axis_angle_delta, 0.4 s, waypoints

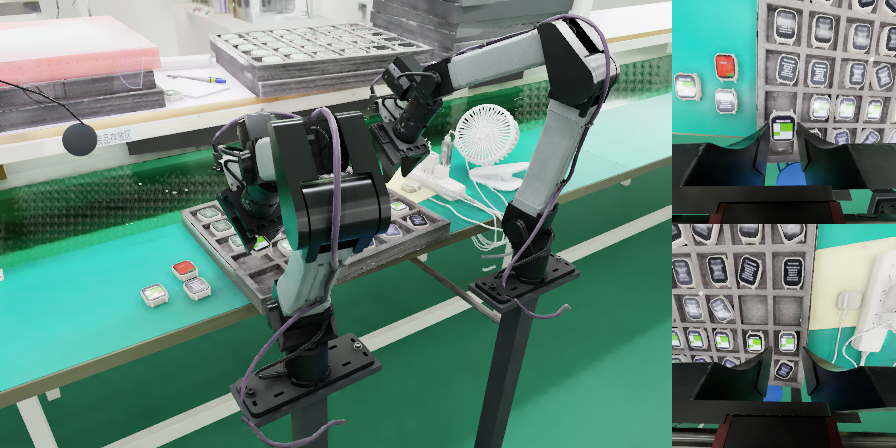R 323 -163 109, 54 8 -84, 9 -100 -4, 46. L 258 190 88, 66 0 -75, 13 -99 11, 39. Camera -495 484 584, 74 -45 -50, -52 -85 0

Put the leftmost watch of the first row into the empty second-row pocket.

right rotation: -0.34 0.89 -0.29 0.9; gripper: 4.6
left position: 3.2 -0.1 0.2; rotation: 0.29 0.40 -0.87 3.1; gripper: 2.7
